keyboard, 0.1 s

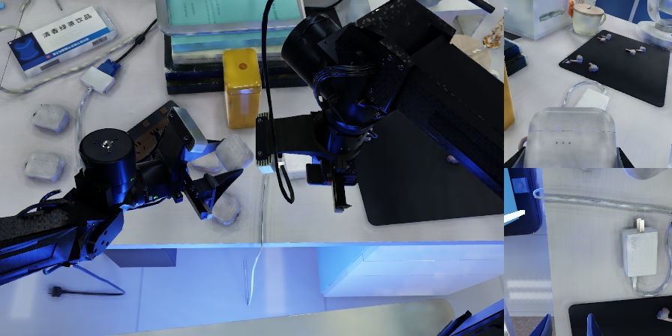R 106 518 248, -7 100 -1, -1 1 100, 24. L -24 574 292, 85 27 45, 50 -18 -85, 59. Camera 688, 2 90 44, 100 -3 0

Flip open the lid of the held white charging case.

R> x1 L> d11 r1 s3 i2 e3 l3 x40
